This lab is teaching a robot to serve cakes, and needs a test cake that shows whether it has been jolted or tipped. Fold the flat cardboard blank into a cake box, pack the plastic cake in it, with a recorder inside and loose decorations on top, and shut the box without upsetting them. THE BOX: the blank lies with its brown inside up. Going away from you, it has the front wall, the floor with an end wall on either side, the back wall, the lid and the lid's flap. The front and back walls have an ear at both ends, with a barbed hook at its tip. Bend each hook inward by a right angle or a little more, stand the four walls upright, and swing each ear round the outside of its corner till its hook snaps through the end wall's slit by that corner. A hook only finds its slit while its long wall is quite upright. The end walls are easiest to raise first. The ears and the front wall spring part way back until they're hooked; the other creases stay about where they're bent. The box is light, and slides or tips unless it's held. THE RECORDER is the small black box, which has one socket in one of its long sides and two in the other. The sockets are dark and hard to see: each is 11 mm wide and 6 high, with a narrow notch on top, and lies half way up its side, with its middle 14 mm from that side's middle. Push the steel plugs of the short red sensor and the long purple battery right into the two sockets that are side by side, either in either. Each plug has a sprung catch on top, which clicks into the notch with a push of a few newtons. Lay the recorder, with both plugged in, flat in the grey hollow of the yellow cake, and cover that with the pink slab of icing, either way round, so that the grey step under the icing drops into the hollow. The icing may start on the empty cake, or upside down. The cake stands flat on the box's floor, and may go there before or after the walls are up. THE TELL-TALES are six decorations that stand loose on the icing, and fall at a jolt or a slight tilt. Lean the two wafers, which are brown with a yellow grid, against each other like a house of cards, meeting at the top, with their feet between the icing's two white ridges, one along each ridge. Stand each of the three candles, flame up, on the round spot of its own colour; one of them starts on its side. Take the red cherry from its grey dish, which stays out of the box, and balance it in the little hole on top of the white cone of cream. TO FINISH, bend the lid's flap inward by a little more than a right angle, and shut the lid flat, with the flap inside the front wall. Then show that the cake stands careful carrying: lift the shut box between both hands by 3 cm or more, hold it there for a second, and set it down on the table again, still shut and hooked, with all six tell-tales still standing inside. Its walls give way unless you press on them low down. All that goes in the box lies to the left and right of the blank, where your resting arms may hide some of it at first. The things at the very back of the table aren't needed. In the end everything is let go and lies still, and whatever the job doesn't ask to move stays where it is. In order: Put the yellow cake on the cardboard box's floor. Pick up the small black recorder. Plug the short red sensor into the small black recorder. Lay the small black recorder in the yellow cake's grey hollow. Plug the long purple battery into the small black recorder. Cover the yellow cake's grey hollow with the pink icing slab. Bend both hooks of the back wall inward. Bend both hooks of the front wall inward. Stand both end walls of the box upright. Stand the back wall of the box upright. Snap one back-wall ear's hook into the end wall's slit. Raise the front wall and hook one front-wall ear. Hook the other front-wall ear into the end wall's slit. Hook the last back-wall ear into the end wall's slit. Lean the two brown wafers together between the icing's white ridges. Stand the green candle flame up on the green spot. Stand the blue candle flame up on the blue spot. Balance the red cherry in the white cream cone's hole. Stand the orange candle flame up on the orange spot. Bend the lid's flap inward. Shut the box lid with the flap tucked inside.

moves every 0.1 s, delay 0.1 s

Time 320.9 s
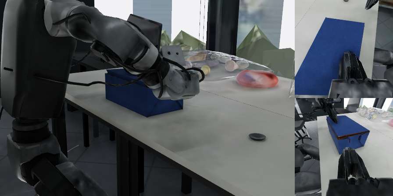C516 R511553475475526593597500525000e488520415 L492562513557567452437498423000e427524556

L490516503502499507500
L491514503501499506500
L492512502501500505500
L493512502501500505500
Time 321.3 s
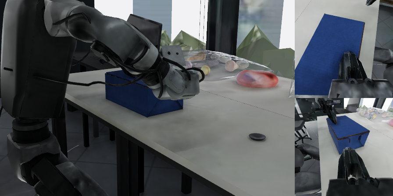C516 R511553475475526593597500525000e488520415 L491563513555568452437497422000e426524556

L493511502501500505500
L493511502501500505500
L493511502501500505500
L493511502502500505500
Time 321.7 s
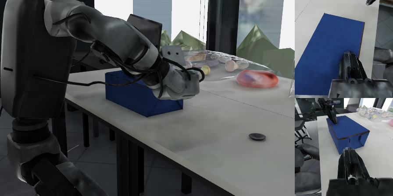C516 R511553475475526593597500525000e488520416 L491563513555568452437496422000e426524556

R504504505494496498500 L494504501501500504500
R509508511488494496500 L496497500501500502500
R511513513483492495500 L497491499500500501500
R511518510481493496500 L500485498499501499500
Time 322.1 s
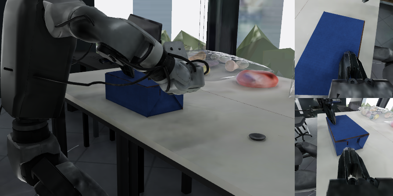C516 R513552479472533590595498531000e491521418 L490563514554570453437496422000e426523556

R511518510481493496500 L497483505499502498500
R512518510480493495500 L491484512499503499500
R511517508482493496500 L486486522499504499515
R511515506483494496500 L483487527499505499515
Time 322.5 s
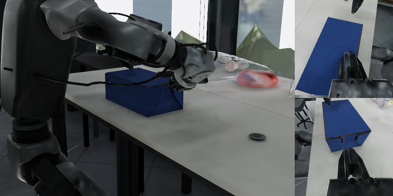C516 R516555486466551579591498541000e496522423 L489557517554569452436497423002e423519557

R510513504486496497500 L485490528499505499511
R507509501491498498500 L486494529499506499521
R503506498495500499500 L486498533499506499520
R502503497 L487500533500506499511
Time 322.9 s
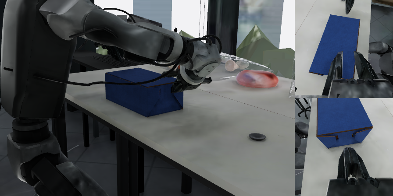C516 R519558489464562569589502545000e499523429 L483553526551567447431495428028e414514557

R502501499 L489504533500506498521
R502500499 L489509535500506498521
R502500499 L491511530501505499511
R502500499 L492516528501505500517
